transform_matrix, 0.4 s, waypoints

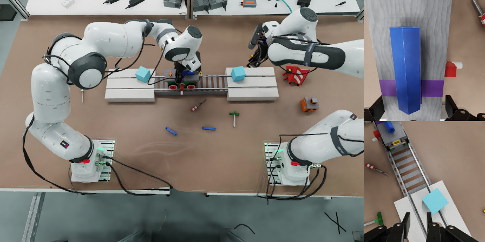R 407 -301 262, 12 28 -95, 91 -41 -1, 29. L 418 76 123, 0 27 -96, -100 -2 -1, 88. Camera -248 14 1157, 36 2 -93, 1 -100 -2
right matrix: 0.390 0.913 0.121 0.407 0.867 -0.408 0.285 -0.301 0.309 -0.006 -0.951 0.262; gripper: 0.029
left matrix: 0.024 -1.000 -0.001 0.418 -0.964 -0.023 0.266 0.076 -0.266 -0.006 -0.964 0.123; gripper: 0.088

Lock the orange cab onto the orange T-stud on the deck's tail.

right matrix: 0.390 0.913 0.121 0.406 0.867 -0.408 0.285 -0.301 0.309 -0.006 -0.951 0.262; gripper: 0.028
left matrix: 0.020 -1.000 -0.007 0.420 -0.964 -0.021 0.264 0.077 -0.264 0.001 -0.965 0.125
